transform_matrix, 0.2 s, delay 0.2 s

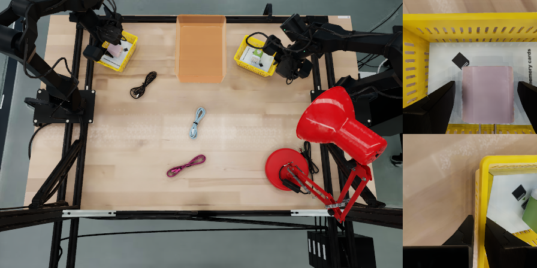R 162 -266 51, 16 30 -94, 41 85 34, 6. L 221 332 51, -11 -24 -96, -91 42 0, 56. Camera -312 15 953, 22 -1 -97, 0 -100 1
right matrix: -0.897 0.414 0.155 0.162 0.442 0.846 0.297 -0.266 -0.008 0.335 -0.942 0.051; gripper: 0.006
left matrix: -0.400 -0.909 -0.114 0.221 -0.876 0.416 -0.244 0.332 0.269 0.002 -0.963 0.051; gripper: 0.056

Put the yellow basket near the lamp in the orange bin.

right matrix: -0.903 0.402 0.150 0.163 0.429 0.853 0.297 -0.253 -0.009 0.333 -0.943 0.118; gripper: 0.000
left matrix: -0.419 -0.908 0.011 0.200 -0.887 0.407 -0.218 0.339 0.194 -0.101 -0.976 0.094; gripper: 0.048
